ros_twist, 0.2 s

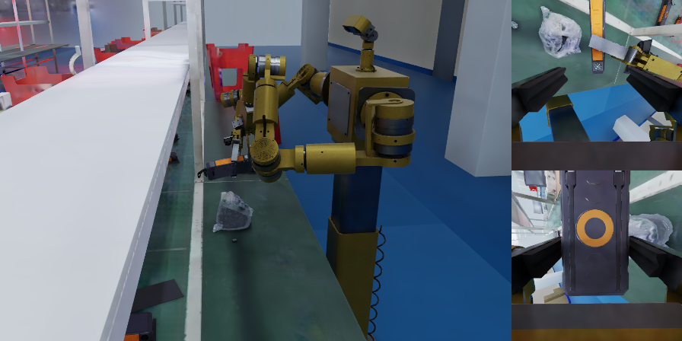R 406 -24 209, 17 80 -57, 0 -58 -82, 85. L 360 16 305, -1 -57 -82, 17 -81 56, 90. Camera 484 1496 760, -10 -93 -34, -99 10 0

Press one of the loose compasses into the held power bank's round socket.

right_twist: {linear: {x: -0.006, y: -0.092, z: -0.024}, angular: {x: -0.29, y: -0.03, z: -0.04}}
right_gripper: {position: 0.066}
left_twist: {linear: {x: 0.000, y: 0.000, z: 0.000}, angular: {x: 0.00, y: 0.00, z: 0.00}}
left_gripper: {position: 0.091}
